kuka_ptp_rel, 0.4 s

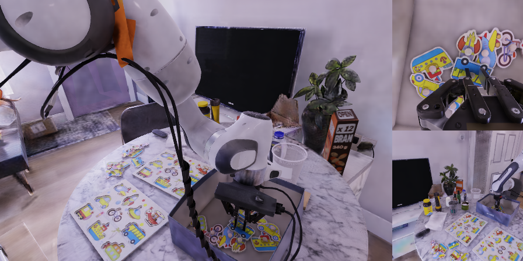R joints -16 44 -5 -106 1 143 -35, 551 -214 29, -15 0 -99, -24 97 4, 22. Camera 147 -421 599, 66 58 -48, 64 -77 -6

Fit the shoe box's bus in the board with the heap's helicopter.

PTP_REL {A1 -0.07, A2 -0.01, A3 0.04, A4 0.14, A5 0.01, A6 -0.17, A7 -0.07}
GRIP(0.5)
